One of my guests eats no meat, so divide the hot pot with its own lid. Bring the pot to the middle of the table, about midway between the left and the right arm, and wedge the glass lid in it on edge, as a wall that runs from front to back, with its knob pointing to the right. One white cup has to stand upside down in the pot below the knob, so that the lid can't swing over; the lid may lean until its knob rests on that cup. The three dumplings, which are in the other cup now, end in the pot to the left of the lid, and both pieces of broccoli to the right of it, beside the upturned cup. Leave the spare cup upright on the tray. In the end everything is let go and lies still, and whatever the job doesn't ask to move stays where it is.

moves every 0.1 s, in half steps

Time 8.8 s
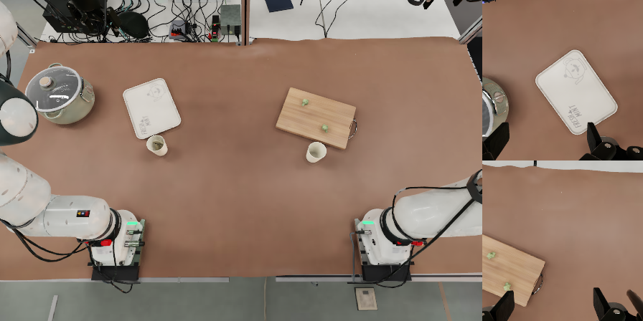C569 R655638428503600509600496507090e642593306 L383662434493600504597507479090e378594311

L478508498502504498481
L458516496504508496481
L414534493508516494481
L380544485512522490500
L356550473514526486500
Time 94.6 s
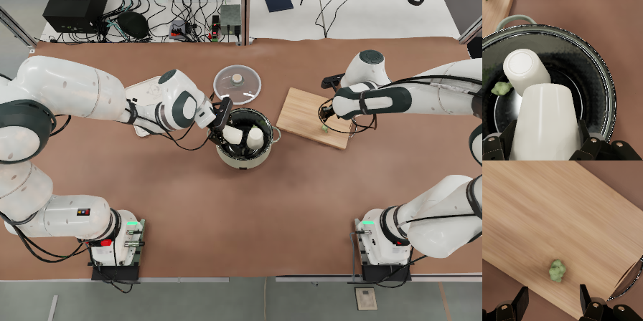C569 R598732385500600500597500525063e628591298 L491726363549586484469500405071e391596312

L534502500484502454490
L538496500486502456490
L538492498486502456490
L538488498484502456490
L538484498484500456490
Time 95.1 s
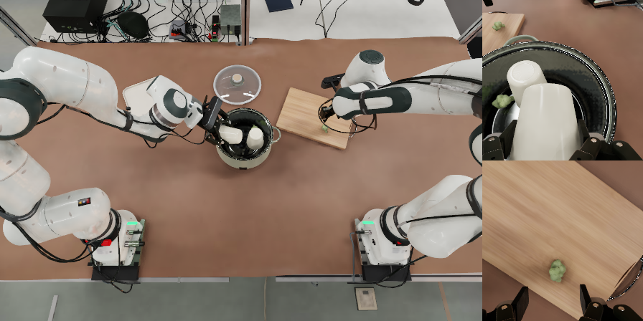C569 R598732385500600500597500525063e628591298 L492727363569569478469501405071e379602324

R500508500500506500500 L540478498484500454490
R500518500500512500500 L540472496482502452490
R498542502500524500500 L540466496482502450490
R500566504500532500500 L540460498482502448490
R500592502500526498500 L540458502482500448490
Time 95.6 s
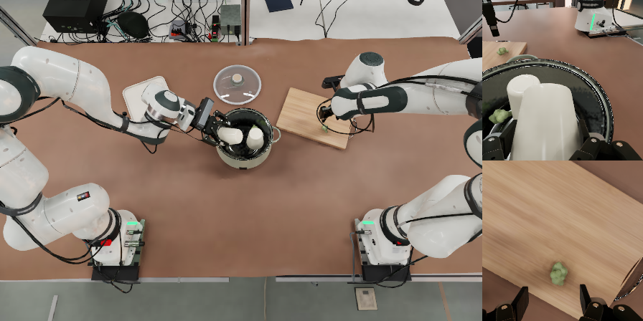C569 R598735386498600500599502516063e626593300 L493726361582550473468500405071e367611334

R502606500498518496500 L542454504482500446490
R502600500498510496500 L542454508484500450490
R504586502498504496500 L540454512484498454490
R506562508 L538458516488498464490
R508544512 L534464516492498474490
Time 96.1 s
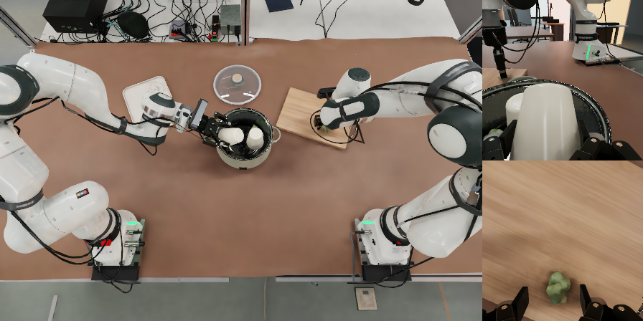C569 R597750384500600500599500510063e617598308 L494723360590532470468500405071e358621341

R506526512 L530470516494498482490
R506516512 L528472512496498486490
R504510510 L526472512496500488490
R502508508 L524474510496500488490
R502508506500500502460 L522466510500500498490
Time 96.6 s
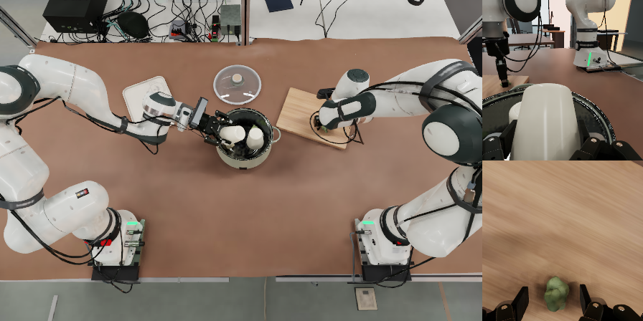C569 R598752385500600500599500510062e616599310 L496720361591527469468500405071e357623342

R502510506500500502460 L518462506502498510490
R504510506500500502460 L512442502508498530490
R504508506500500500460 L502428500514498552490
R502506504500500500472 L478426504525500570490
R502506500500500498472 L454436504533504584490
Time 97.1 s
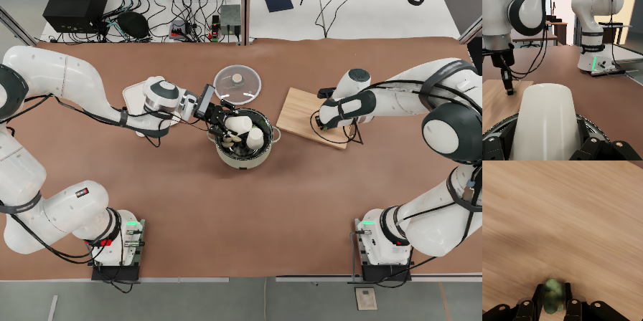C569 R598753386499600500599501510029e616599310 L502705364588538471469500405071e363612333

R500478498500500498472 L416470517541506590490
R498452498 L384498531543508592490
R484418492500498496490 L354524551547508590490
R472386482498498494490 L339534567547506586490
R452376468498498492490 L335532577547506580490
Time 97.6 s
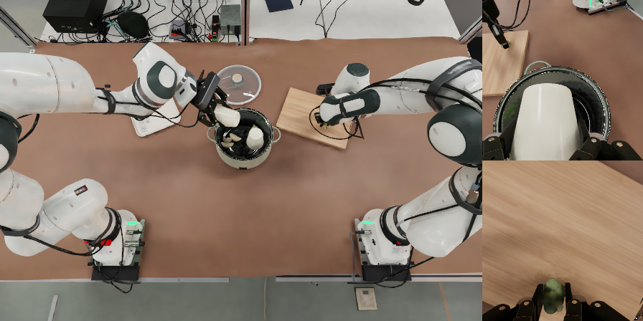C569 R596748387501600500599499512029e617598309 L490701369564574480461508408071e382590303

R440380458498498490490 L335528579547506578490
R434396453500496488490 L337526581545506576490
R434412453500496484490 L337524581545506576490
R434422455500496482490 L337526583547506576490
R434426459500496482490 L337526585547506574490
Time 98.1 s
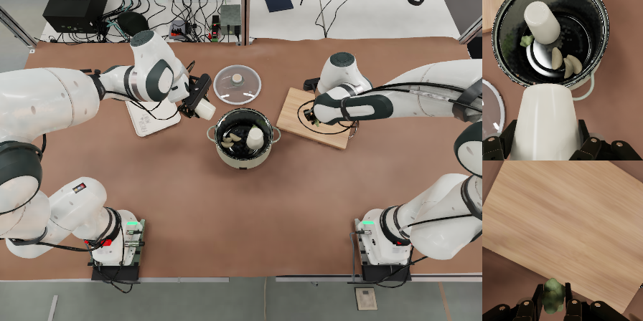C569 R580731381507600498598493516029e621593299 L462706384525597501448514416071e395589287

R432428463500496482490 L335532589549506574490
R432430465502498482490 L333536591551506574490
R432434465502498482490 L329546595553506576490
R432440465504498482490 L325550597555506576490
R430448467504498480490 L321560599555508578490e666584471
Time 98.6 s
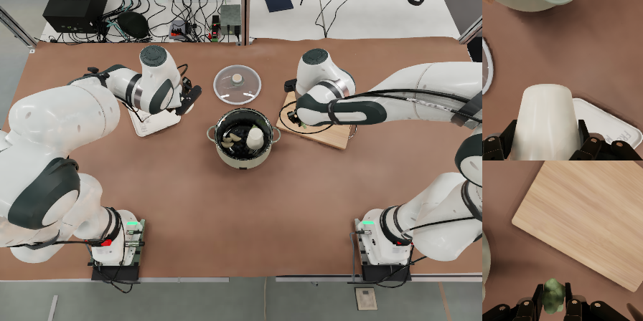C569 R565722374513599496597488520029e619593296 L440713397495597524438515423071e407592283

R430454471506498480490 L317566602555508580490e684612484
R426464475506498480490 L317572604553508580490
R424472479506498480490 L317574606553508578490
R422480483506498478490 L321572605553510578490
R422482485508500478490 L325570605553512578490
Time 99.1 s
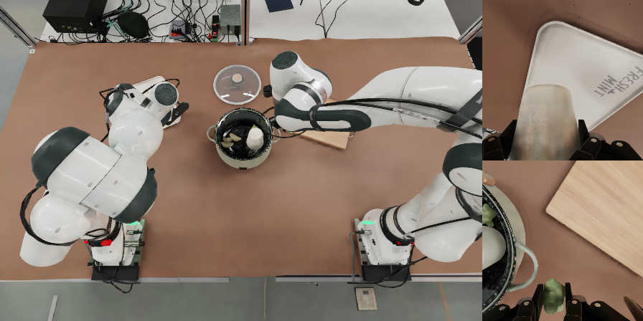C569 R548716366519598496596483524029e612595296 L411729412464579549428510431071e435611286

R420484485508500480490 L353556593547512570490
R418486485508500480490 L381540581540510560490
R418486485508500482490 L431512563530510542490
R416486485508500482490 L470490548522508526490
R416488483510500482490 L494476536514506514490
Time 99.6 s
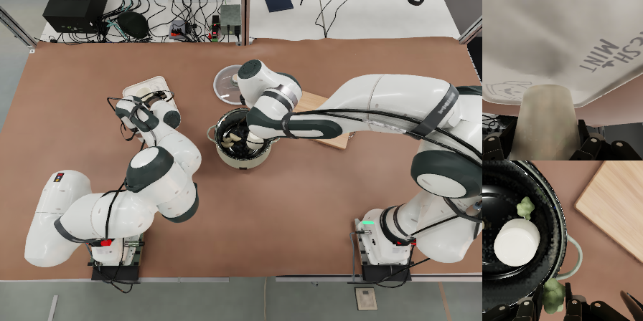C569 R529716359526596495593476528029e600602298 L390741423445554564424499435071e455647291

R414490483510500484490 L504472524510504506490
R412490483510502484490 L502472516508502504490
R412490483510502484490 L498472514508502504490
R418490487510502484490 L496476510508502504490
R422490489510502486490 L498484506506502504490
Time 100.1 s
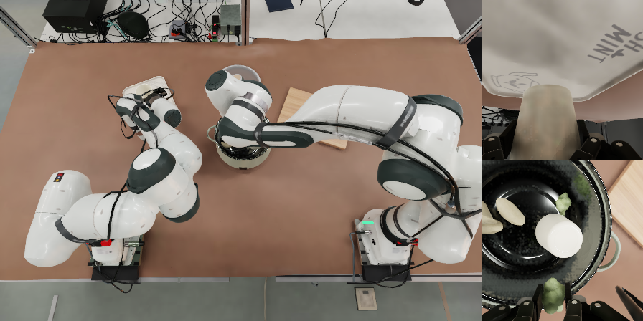C569 R511717353531595496591472530029e588611300 L391738425445552565423500436071e455649290

R448488498510504488490 L498492502504502504490
R474484506510504490490
R494482510510506492490 L496500498
R504478510510506492490 L496500498
R508476508510506494490 L496500498
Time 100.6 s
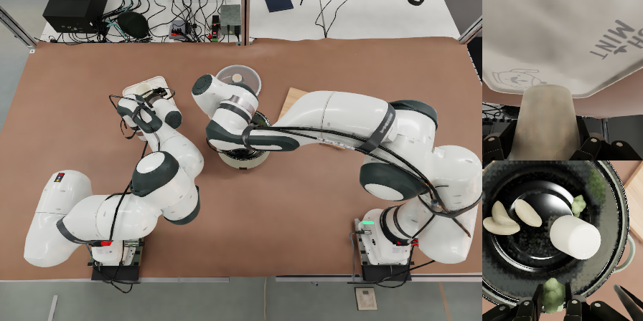C569 R505718352533594496590470531029e583617301 L391737426445550567423500436071e456651289

R508476508510506494490 L498500496
R508480508510504494490 L498500496
R508484508510502494490 L500500496
R508490506508500496490 L500500496
R506496502 L502502496
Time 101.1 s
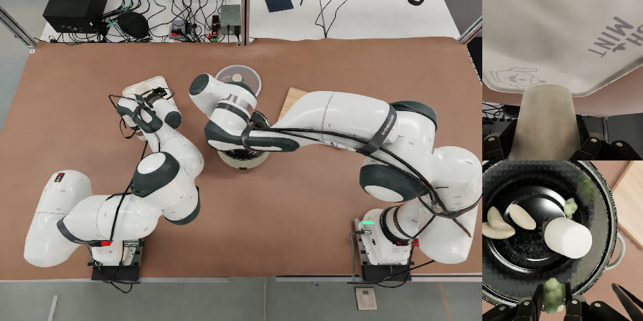C569 R506716353536593499590466527029e582617300 L390737426444549567423499436071e456652289

R504498500 L502502496
R504500500 L502502496
R504500500 L502502496
R504500498 L502502496
R504500498
R504500498
R504500498
R504500498
R504500498
hold
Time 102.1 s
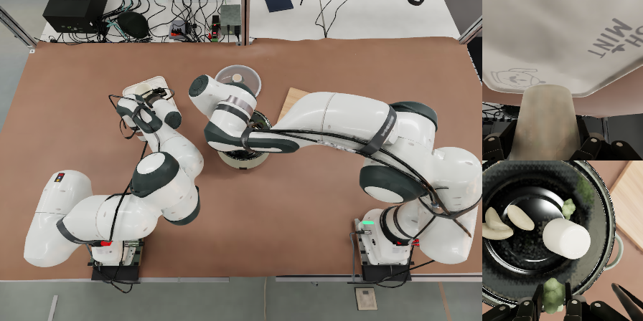C569 R507716353536593500590465527029e582616300 L390737425445550567423500436071e456651289

hold
hold
hold
hold
R496502500
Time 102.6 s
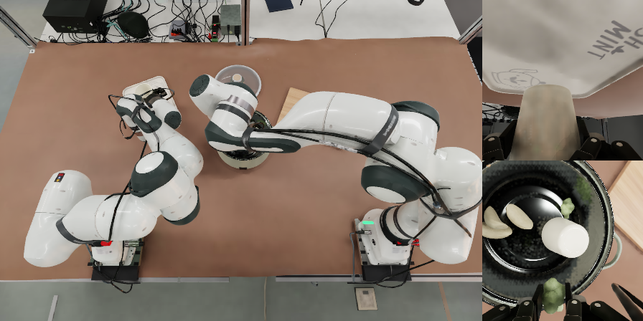C569 R507715353536593500590465527029e583616300 L391737425445550567423500436071e456650289

R496502500
hold
hold
R506522500 L498522502
R514544500 L498542502
R528574500 L498550504
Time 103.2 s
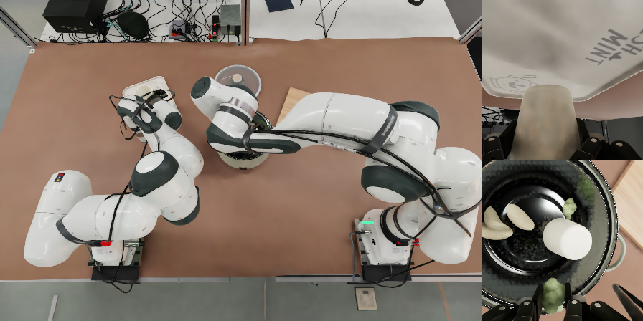C569 R507719353535594500590466527029e583616300 L391740423445552566423499436071e456651289

R538594502 L498546510
R540590502 L498538518
R536578504 L498530524508500502490
R528564506 L496522526508500502490
R522554506 L496514526510502504490
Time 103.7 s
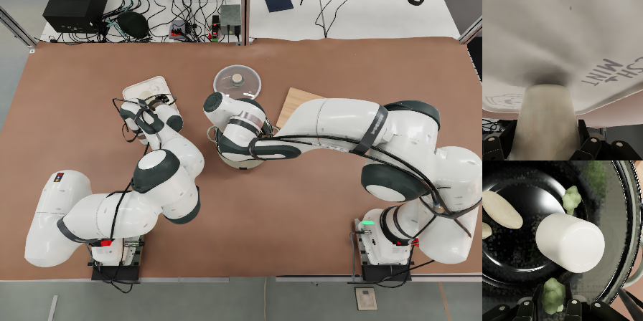C569 R514734352536593500590466528029e583616300 L391746422445554564423498436071e456652290

R518552508 L496508526510502504490
R516552508 L496504526510502504490
R514548510 L496504526508500502518
R510544510 L498504524508500502518
R506532512 L496504522508500502518
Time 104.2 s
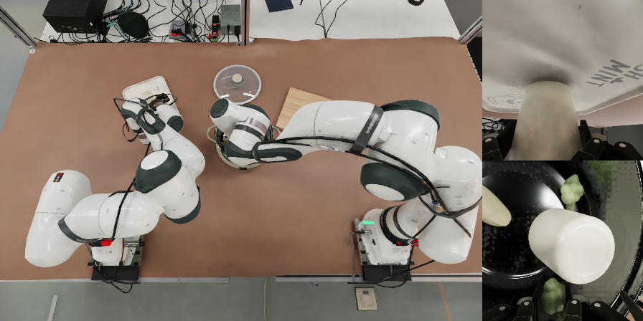C569 R517740352535593500590466529029e583616301 L391746423445553565423499436075e456654291

R500522512 L492504516506500504515
R500516510 L492504510
R498512510 L494502504
R498514510500504498514 L504496492
R498514510500504498512 L514492482
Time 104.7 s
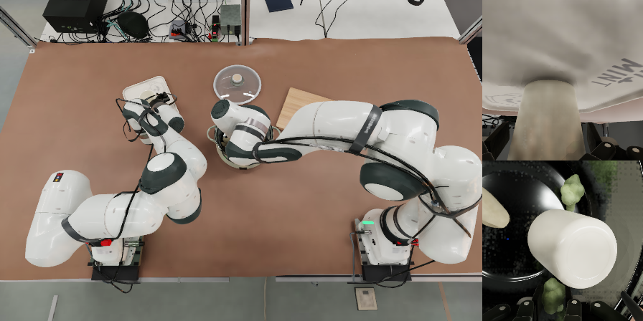C569 R518742352535594500590466528032e583616301 L390747426444549567423499436090e457660291

R498512508500504498512 L524486468
R496508506500502500506 L532482458
R482482506 L532472448
R472456504 L528462440
R466430502 L515428430492496496500
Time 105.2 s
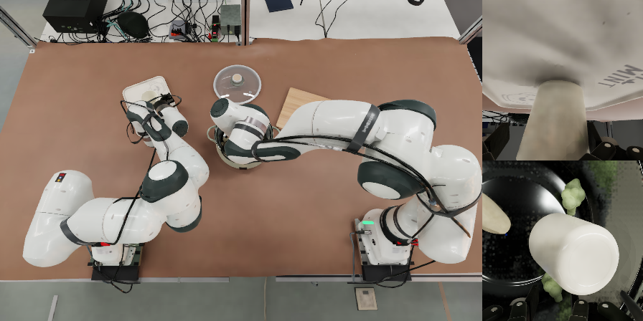C569 R517742353535594500590466528040e583617302 L396745424446548569421500438090e457659286

R468414500 L503398422486494490500
R464390498 L453386426470492478500
R460372496 L407392431450492466500
R454400522498502502460 L373414433436494457500
R450436552498502504460 L363438437428496447500
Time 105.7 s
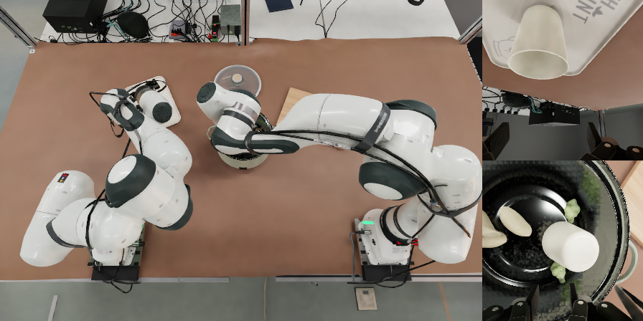C569 R508724356534594500591467526031e582618302 L385717421446555564423500436090e448632284

R449474578498504506462 L391472439432500445500
R443502594496502508478 L430498441440504448500e226266546
R443528594494500508494 L482530446454508458500
R443542584492498508500 L516544454468508472500
R462566548492498506500 L532544462476508486500
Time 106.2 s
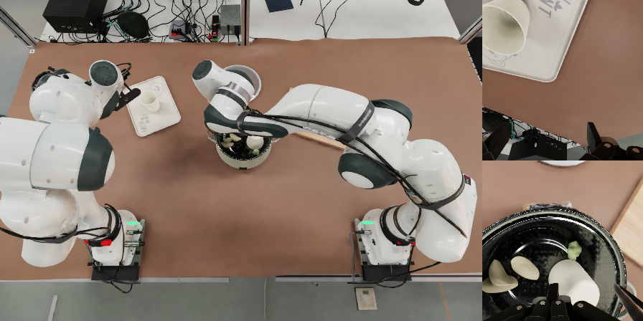C569 R502725374531595502593470522001e578629310 L370710417461578549425504434090e416597292

R480580516490496506500 L528536468482508496500
R494586490490496504500 L520528472484508500500
R500580478490496506500 L512526474486506500500
R502564476492496506500 L506522480488504500500
R506548474492496506500 L502516486492502496500
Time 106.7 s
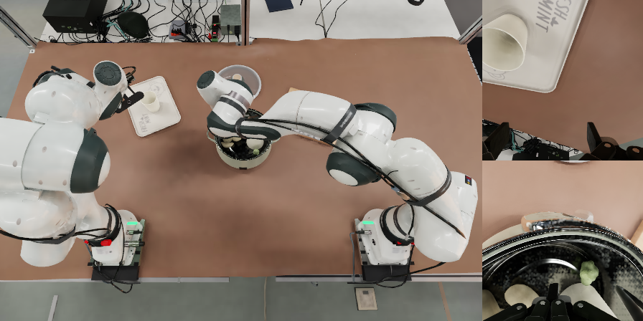C569 R502740378531595501593470522001e575637313 L372712415461580545423499436090e414597292

R508538476492496506500 L504512490496502494500
R508534476492498504500 L504508494498502494500
R504520478492498504500 L504506496
R500510478492498504500 L502504498
R488502482494498512500
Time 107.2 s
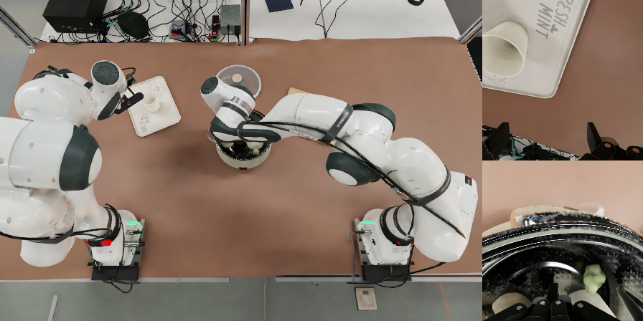C569 R504747377531595501593470523001e576637314 L373714413464582544423500436090e411595292

R480498482496496520500
R470496482498496532500
R466492476498496542500 L498498502
R466484472498496548500 L498498502
R466482470500494552500 L498498502
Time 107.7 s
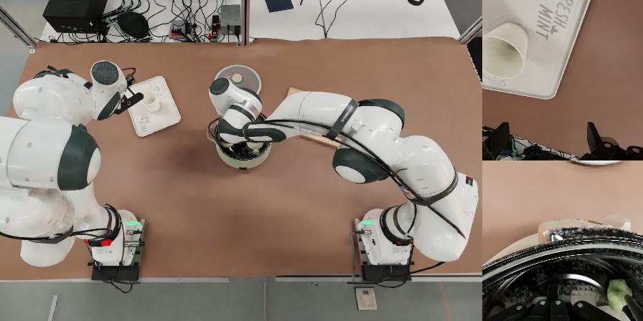C569 R497749379511599506596488523001e578632314 L373714413464583544423500436090e410595292

R470482470500494546500 L498498502
R474482470500496538500 L498498502
R494484470496496522500 L496498502
R504484474496496512500 L496498500
R510482476494496508500 L496498500
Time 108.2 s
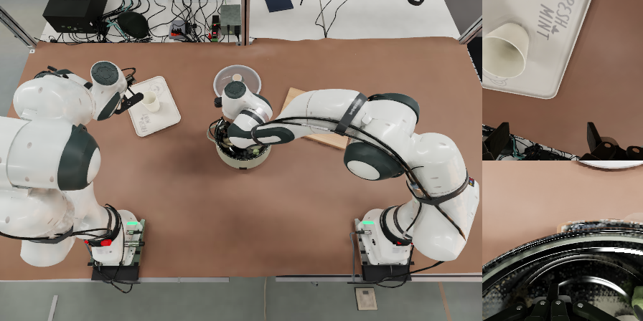C569 R491749378494599509597504524001e582626313 L373714414464582544423501437090e410595292

R510482478494496506500 L496498500
R516464478494496504500 L496498502
R522446478494496504500 L496498502
R526420478496498504500 L496498502
R530404476 L496498502
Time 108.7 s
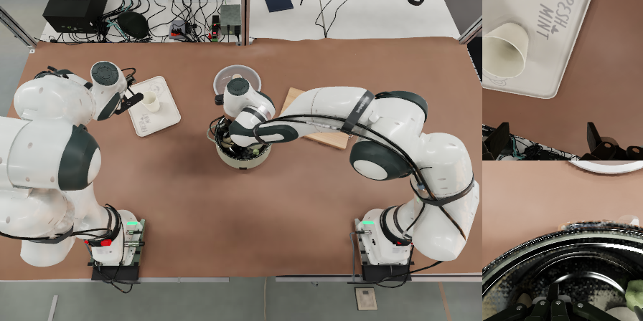C569 R492743378491599509597507525001e585622312 L373714414464582544423500437090e411595292

R534374472 L496498502
R536348468494498498500
R534344508500496500500
R532348546506492504500
R533392606522488508500
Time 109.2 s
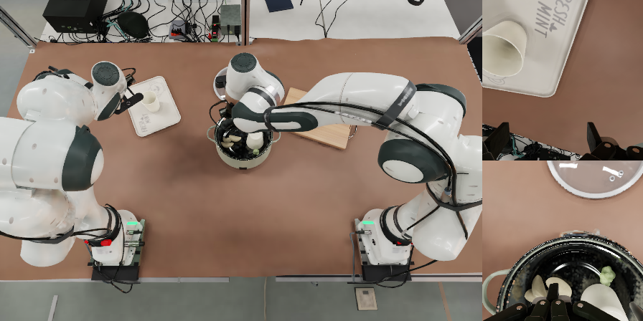C569 R494718379489599510596508526001e593611307 L373714414463582544423499437090e412595292

R533434650534484508500
R529484680544482510540
R522516690550480510540
R516548690554478512540
R512568688554478512540
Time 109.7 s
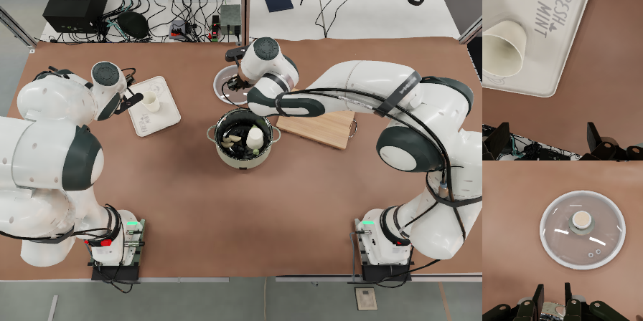C569 R500711415477590537592508538034e595613314 L372714414463582544423499437090e412595292

R507584682554478512540
R505588678554478510530
R499576652546480508517
R491560630540482506505
R483534584526488502500
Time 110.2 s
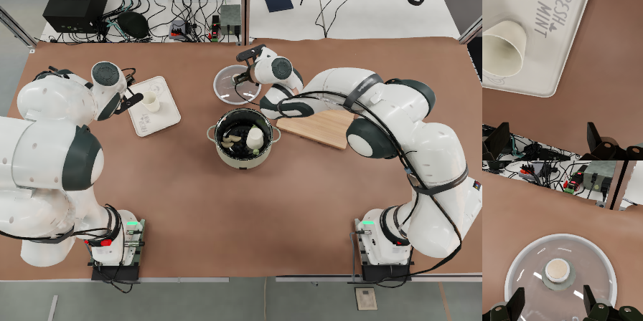C569 R504727442465574557588504548070e591629326 L372714414463582544423499437090e412595292

R478510550518490498500
R478492526512492496500
R480482514508494496500
R486484508508494496500
R490492506506496494500
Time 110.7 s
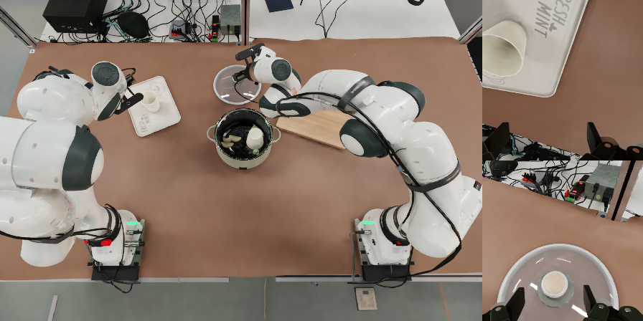C569 R502728446463571560587503550071e589635329 L372714414463582544423500437090e412595292

R494498504504496496500
R496502502
R498504502
R498504502
hold
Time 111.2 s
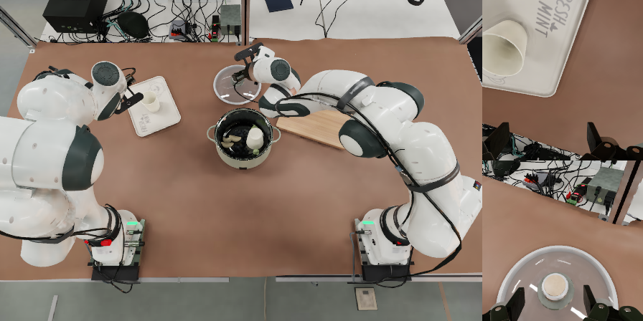C569 R502727447463571560586500551071e589635329 L373714414463582544423500436090e412595292

hold
hold
hold
hold
R502494488496508502488
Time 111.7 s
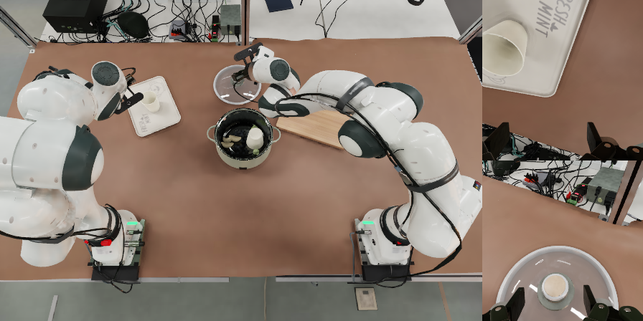C569 R501727447464571560586500551070e588635328 L373714414463582544423500436090e412595292

R500490476494516504488
R498478448486534508488
R495466424478548512500
R497456398470558516500
R505450382466564518500
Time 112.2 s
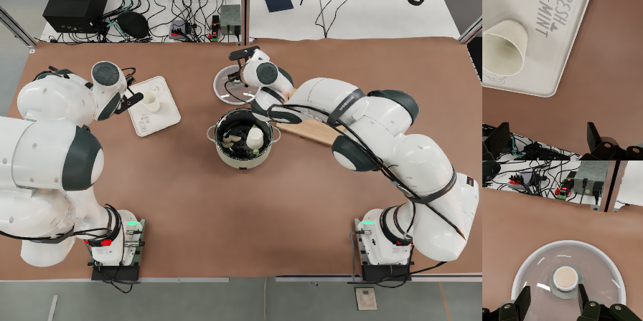C569 R497724439474574562595507531058e582632318 L373714414463582544423500436090e412595292

R515454376464566520500
R523460376464568522500
R527470376464568522500
R525478376464568522500
R523486376464568522500
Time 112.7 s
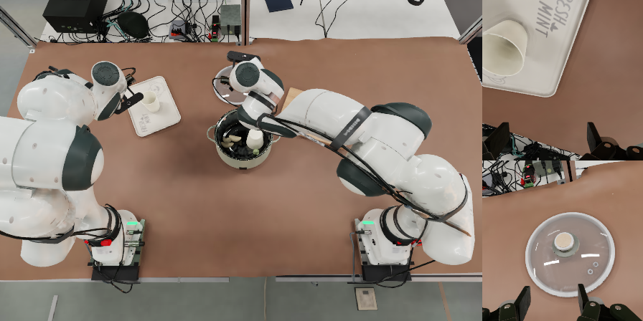C569 R496716419490583555597519488058e578623303 L373714414463582544423500436090e412595292

R519490374464568522500
R515494372464568522500
R513498370464568522500
R511502366464566522500
R509506366464566524500
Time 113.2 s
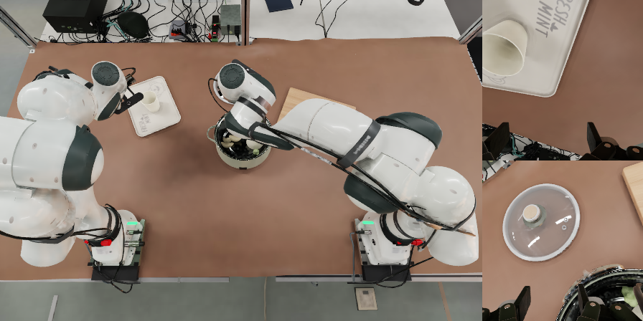C569 R495714401500590543583524450058e578619294 L373714414463582544423500436090e412595292

R509510364462566524500
R509516362462568522500
R509518362462566522500
R509518364464564522500
R509516382468552518500
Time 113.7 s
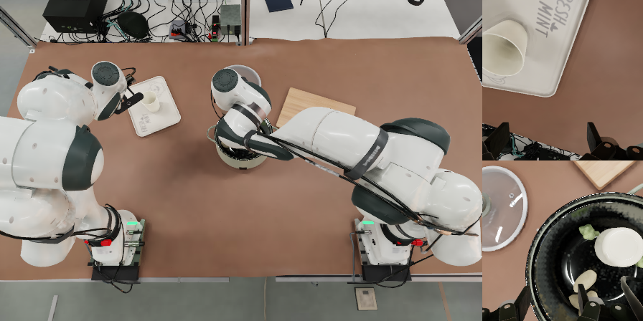C569 R493717379503597526553520418058e579616289 L373714414463582544423500436090e412595292

R513512400472542516500
R513508430480528512500
R516504450484518510500
R516502462486512508500
R514500468488508508500
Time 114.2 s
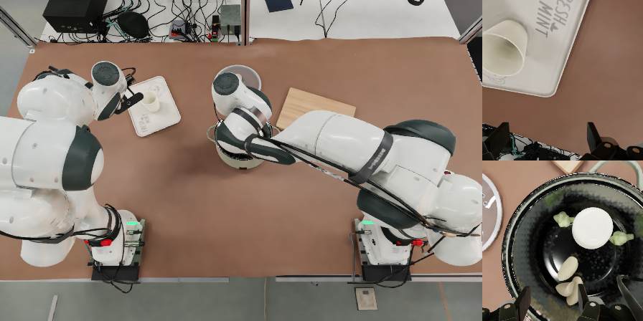C569 R493719371503598519539517409058e581614287 L373714414463582544423500436090e412595292

R512500468488506508500
R512500470488506508500
R512498474490504506500
R508500480494502504500
R504500486
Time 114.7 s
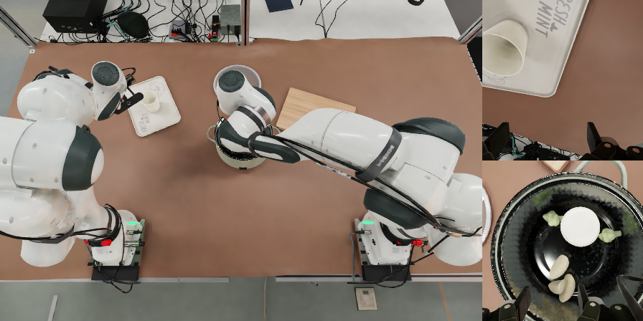C569 R495718368500599514535513407058e583611286 L373714414463582544423500436090e412595292

R500504494
R496504502
R496504506
R496502508
R496502506
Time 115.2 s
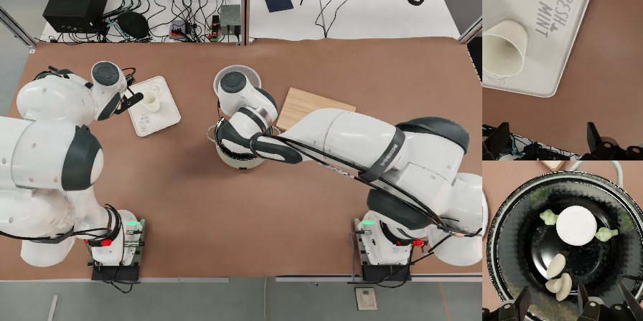C569 R495718366499599514535513407058e584610286 L373714414463582544423500436090e411595292

R496502506
R496502506
R496502506
R496502506
R496502506
R498508508498508500487
R500512510496514500487
R502522514488532500488
R504530520484546500500
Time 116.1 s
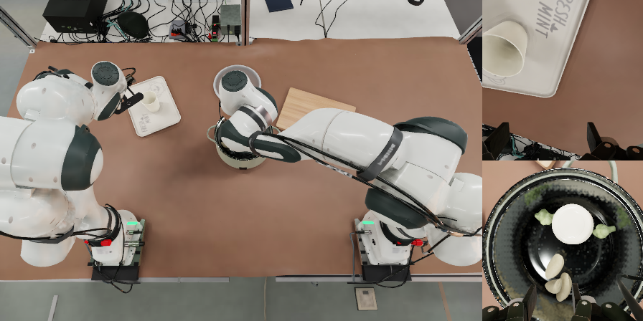C569 R496720366499599510527510404045e583612287 L373714414463582544423500436090e411595292

R506542524480554500500
R504554524480556500500
R500582518484540500500
R498604510490524498500
R494604504496512498500
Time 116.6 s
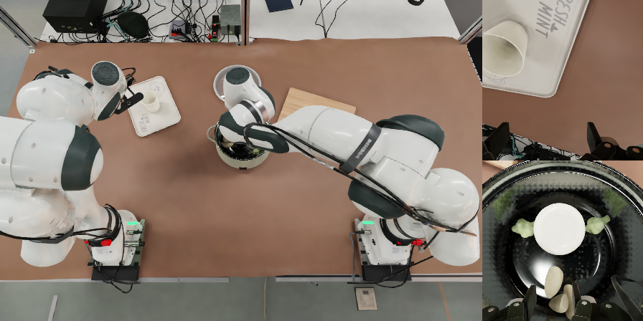C569 R498730369499600501503501400045e579617292 L373714414463582544423500436090e411595292

R492596504500506498500
R490574504
R490556504
R490540506
R492532508
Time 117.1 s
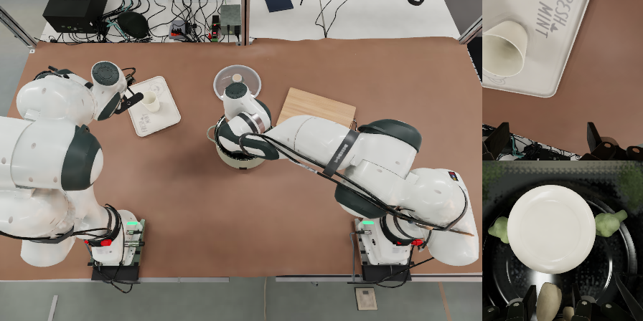C569 R497746369501600501501501400045e574624293 L373714414463582544423500436090e411595292

R492520508
R492512506
R492506506
R492502504
R492502504
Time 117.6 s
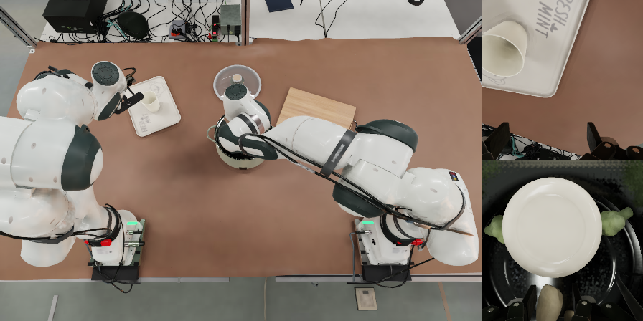C569 R497748369500600501501501400045e573626294 L373714414463582544423500436090e411595292

R494502504
R498502502
R500502502
hold
hold
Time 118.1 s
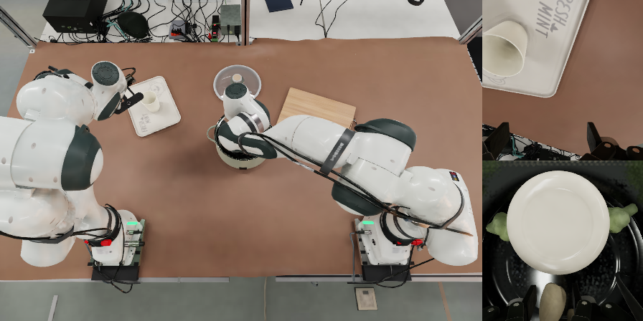C569 R496748370500600501500501400045e573626295 L373714414463582544423500436090e411595292

hold
hold
hold
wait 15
R500498500500500500460
R500500500500500500460
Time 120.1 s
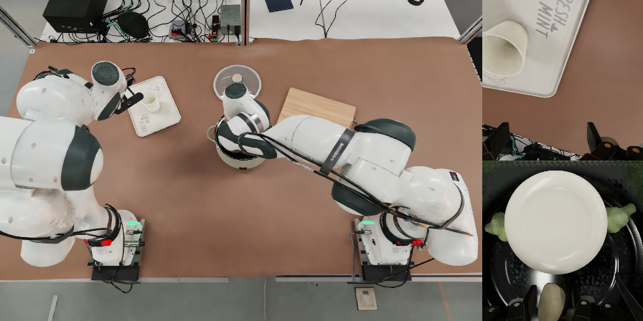C569 R496748370500600501500501400037e573626295 L373714414463582544423500436090e411595292

R500500498500500500460
R502500498500500500472
R500500498500500500472
R500500498500500500472
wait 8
R500488500
R500478500
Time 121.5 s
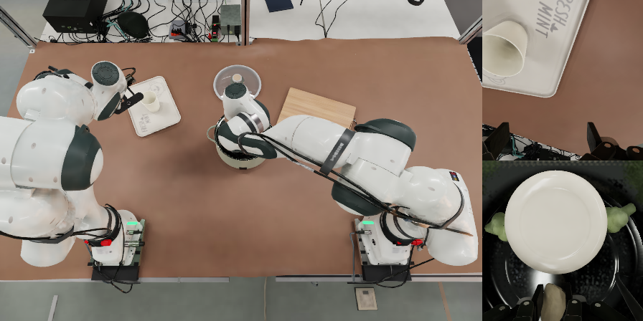C569 R496748370500600500500500400029e573626294 L373714414463582544423500436090e411595292

R496470504504496502490
R494466508508492504490
R492472512514488508490
R490482518520482508490
R494492518524478508490
